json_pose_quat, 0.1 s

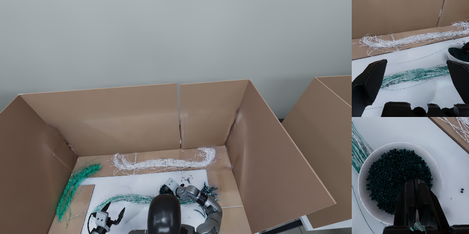R 276 10 58, 40 49 -78, 77 -64 -1, 2. L 156 288 179, 91 -33 -26, -33 -94 4, 82. Camera -67 -36 1089, 68 0 -73, -2 -100 -2
{"right": {"position": [0.276, 0.010, 0.058], "rotation": [0.145, -0.855, -0.396, -0.301], "gripper": 0.002}, "left": {"position": [0.156, 0.288, 0.179], "rotation": [0.117, 0.783, -0.123, 0.598], "gripper": 0.082}}

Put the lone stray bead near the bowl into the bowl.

{"right": {"position": [0.274, 0.010, 0.055], "rotation": [0.143, -0.854, -0.397, -0.304], "gripper": 0.015}}
